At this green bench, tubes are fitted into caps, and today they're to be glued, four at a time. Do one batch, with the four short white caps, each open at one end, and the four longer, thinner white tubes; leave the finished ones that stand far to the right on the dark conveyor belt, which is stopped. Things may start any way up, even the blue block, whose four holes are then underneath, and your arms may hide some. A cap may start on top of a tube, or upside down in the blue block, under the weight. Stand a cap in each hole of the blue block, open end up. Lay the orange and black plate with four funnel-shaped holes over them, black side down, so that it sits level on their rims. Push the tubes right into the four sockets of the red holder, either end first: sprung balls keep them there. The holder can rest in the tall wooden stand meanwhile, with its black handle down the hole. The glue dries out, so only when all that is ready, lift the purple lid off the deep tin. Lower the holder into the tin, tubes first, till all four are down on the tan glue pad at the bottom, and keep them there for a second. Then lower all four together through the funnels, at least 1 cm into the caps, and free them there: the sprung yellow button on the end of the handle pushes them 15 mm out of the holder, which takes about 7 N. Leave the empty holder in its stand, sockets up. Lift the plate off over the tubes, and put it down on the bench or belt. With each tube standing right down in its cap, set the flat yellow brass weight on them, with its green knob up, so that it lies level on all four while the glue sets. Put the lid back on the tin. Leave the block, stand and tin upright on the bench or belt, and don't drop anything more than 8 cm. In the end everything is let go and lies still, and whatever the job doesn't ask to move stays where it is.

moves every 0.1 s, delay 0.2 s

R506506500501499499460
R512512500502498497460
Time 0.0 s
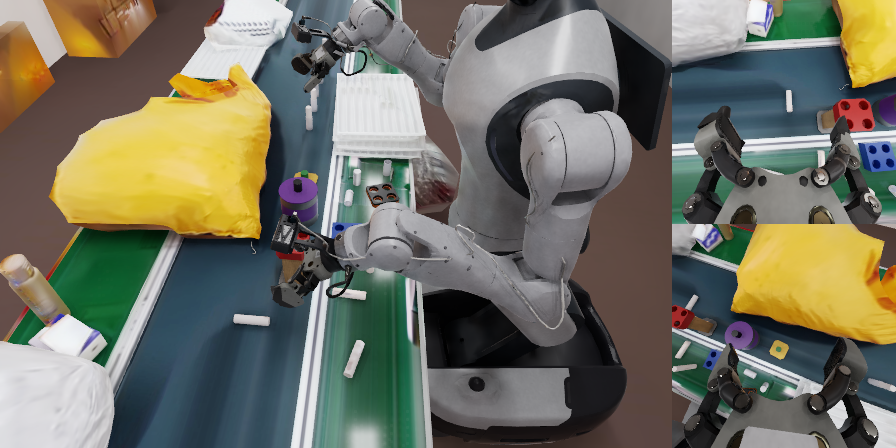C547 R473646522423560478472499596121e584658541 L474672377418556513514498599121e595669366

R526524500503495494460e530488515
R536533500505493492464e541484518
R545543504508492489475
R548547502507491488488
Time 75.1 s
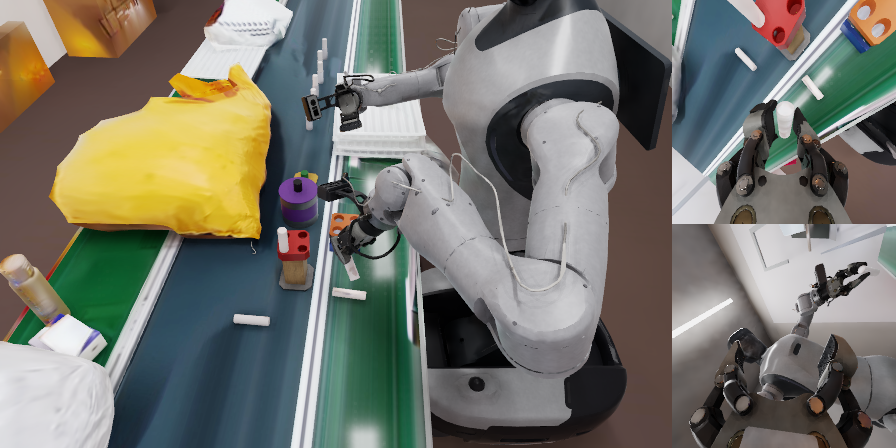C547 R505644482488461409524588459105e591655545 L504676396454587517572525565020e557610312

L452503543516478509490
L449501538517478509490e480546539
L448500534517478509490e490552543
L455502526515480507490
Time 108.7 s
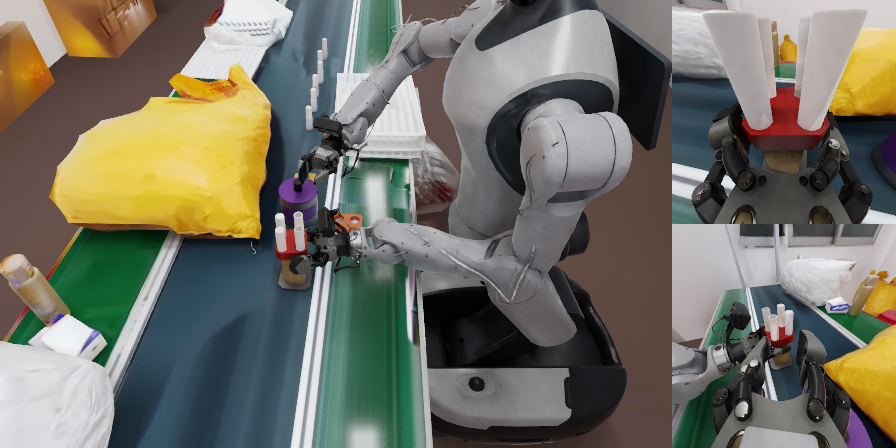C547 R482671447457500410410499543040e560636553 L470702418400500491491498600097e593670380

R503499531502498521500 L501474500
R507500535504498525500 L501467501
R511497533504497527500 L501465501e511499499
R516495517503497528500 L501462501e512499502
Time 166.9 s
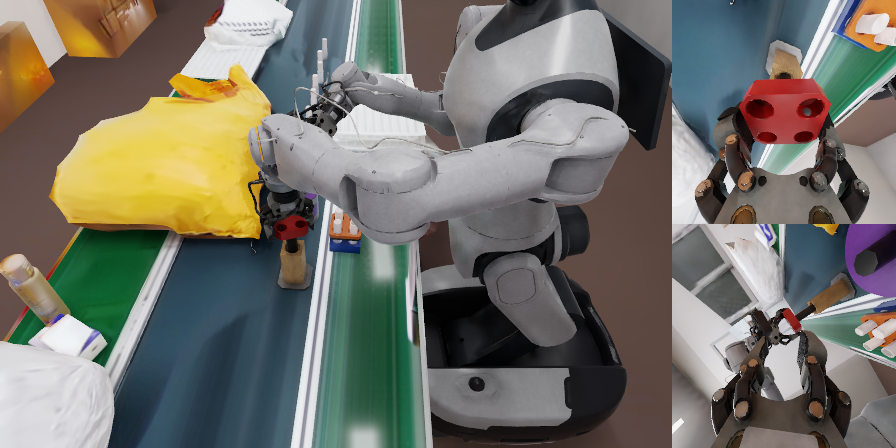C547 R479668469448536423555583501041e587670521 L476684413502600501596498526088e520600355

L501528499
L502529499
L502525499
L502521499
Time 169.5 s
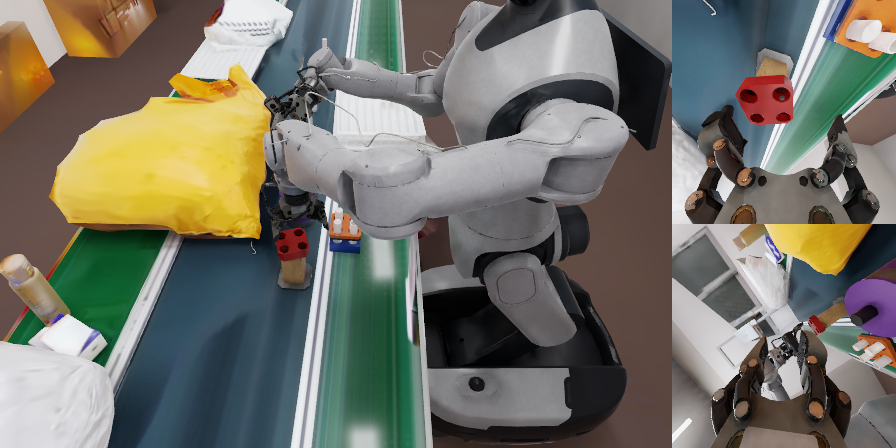C547 R462666486448536423556583501041e572662533 L483689420501600500598499521116e519601359

Re500492513 L541505542500512500500e495496527
L537520538500511500500e496504530
L532531533500512500500
L525539523500510500500
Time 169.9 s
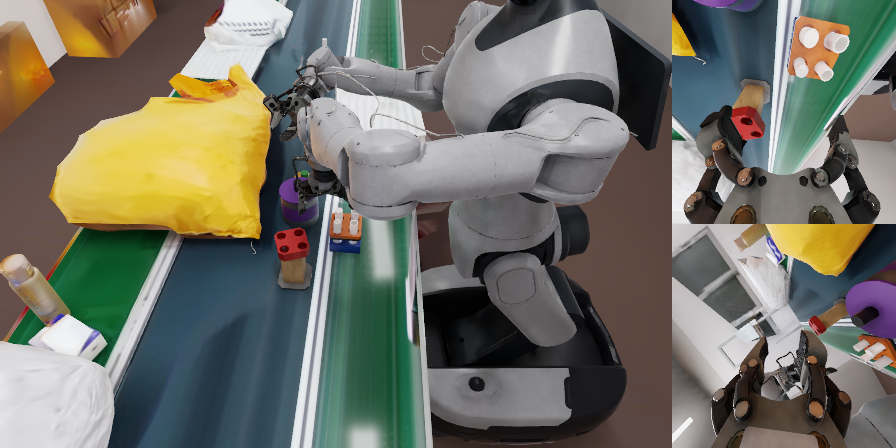C547 R462666486448536423556583501041e572660536 L498688437500600501600500505117e518600367

Re499493509 L521542517500509499500
Re500492511 L513533509499506499500
L508523505499504500500
L503511502
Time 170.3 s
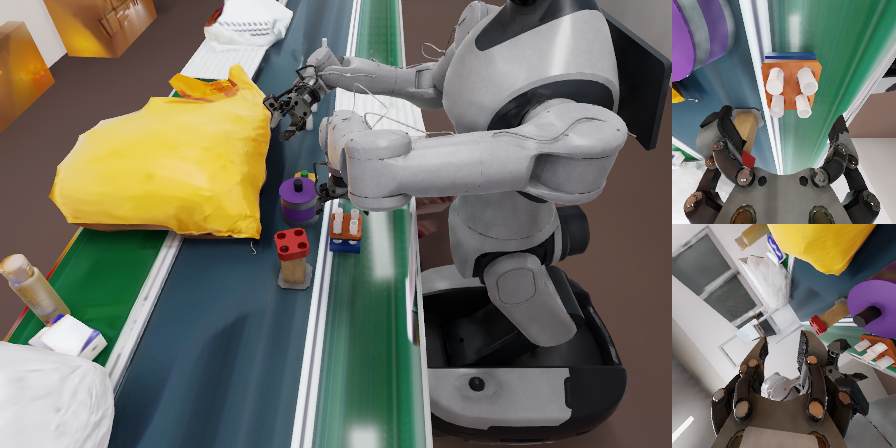C547 R462666486448535423555583500041e572659538 L507702446500600501600500491117e517606376

L502504500
hold
hold
L500504500
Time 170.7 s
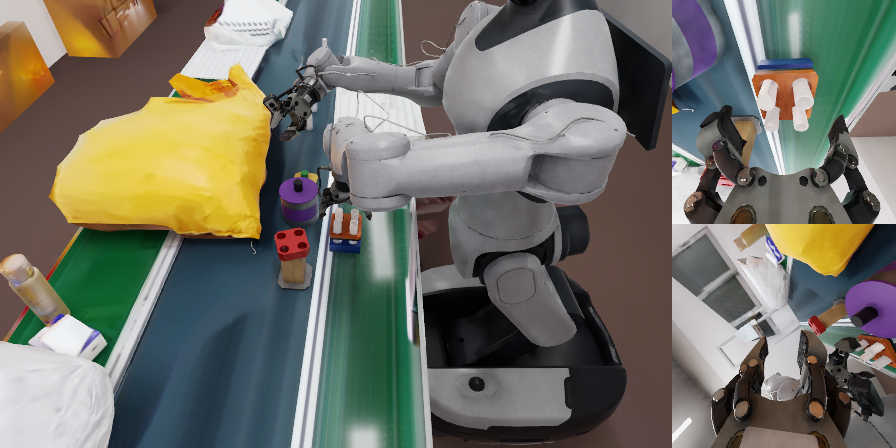C547 R462666486448536423556583501041e572658539 L509706447500600501599500489117e518609379

L501507500500499499500
L502514500
L502518500500498499500
L502520500
L501519500
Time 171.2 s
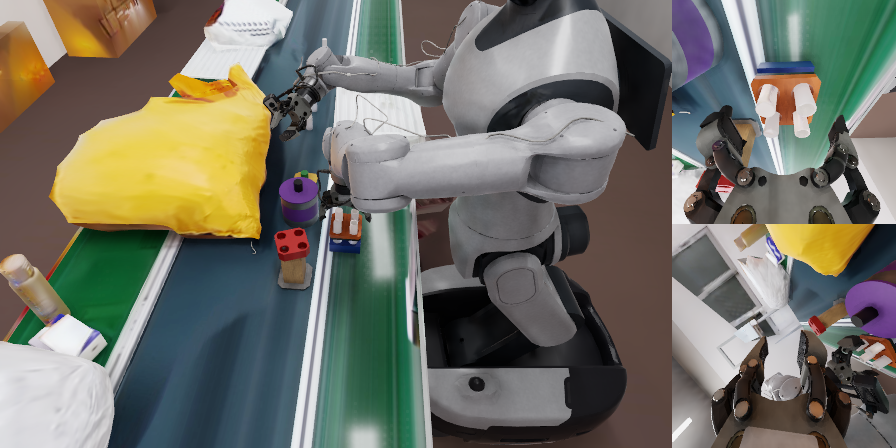C547 R462666486448536423556583501041e572658539 L509710447501600501599500490117e518611380

L501514500
L501510499
L501505499500499500460
L501502499500499500460
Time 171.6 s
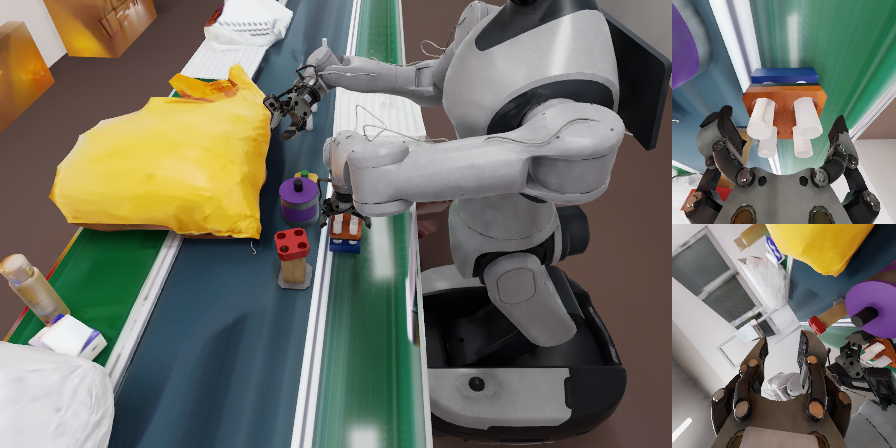C547 R462666486448536423556583501041e572658539 L509716448501600501600499491117e519615382

L500500499500500500460
L501501499500500500460
L501501499500500500460
L501500500500500500460
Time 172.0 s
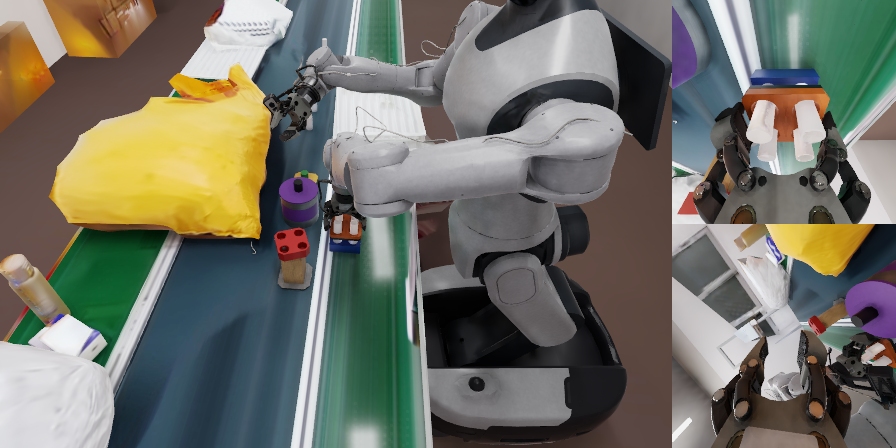C547 R462666486448536423556583501041e572658539 L509717448501600501600500491093e519615382

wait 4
R501504502503498501510 L500498499
R502508504506495503510 L500496499
R505517510512491507507 L500491499
R508524515517487509500 L499487500
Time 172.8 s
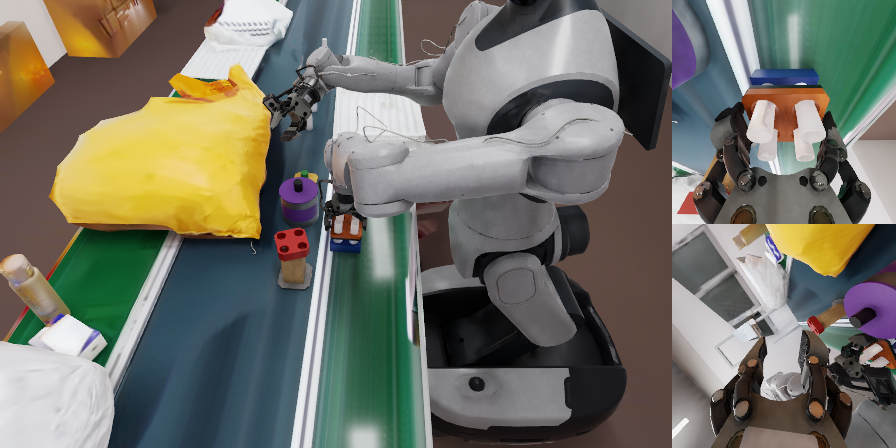C547 R462666486449537422554584504047e572656541 L510717448501600501600500491093e519615382

R510530518521485510500e495474523 L498482500
R509532520523484512500 L497478500
R510533521524483512500 L497471499
R510532521523483512500 L498467498
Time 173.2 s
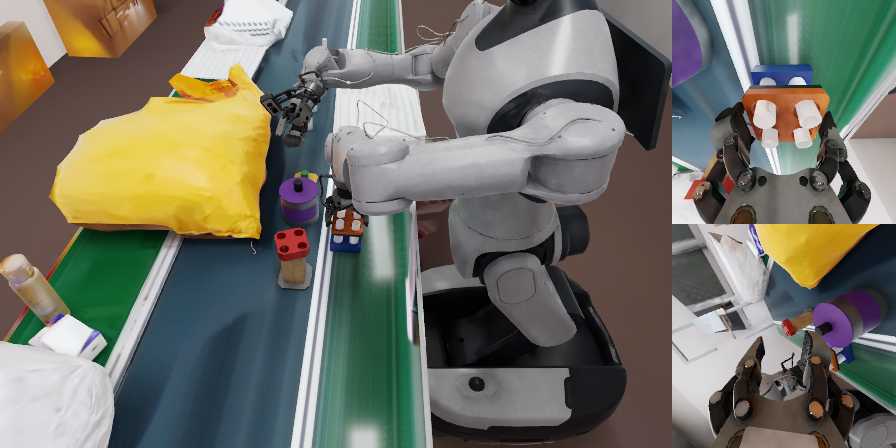C547 R465676491457549424537586535051e570649548 L510712447501600501600499491093e519612380

R510531520522483512500 L498458493500502500490
R511532519523483512500 L499452488500503500490
R511531518523483512500 L500447480501504501490e500471469
R511530518522483512500 L502446473501505501490e503468463
